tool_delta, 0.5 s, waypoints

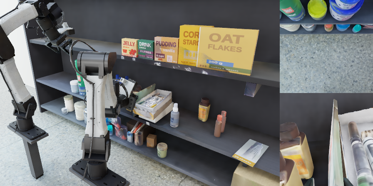R -25 440 971, 51 15 84, 83 15 -53, 22. L -377 254 1096, 29 89 36, 80 -2 -60, 98. Camera 565, 0 40 92, 100 0 0

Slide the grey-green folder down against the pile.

R497500500500499499501 L500500500
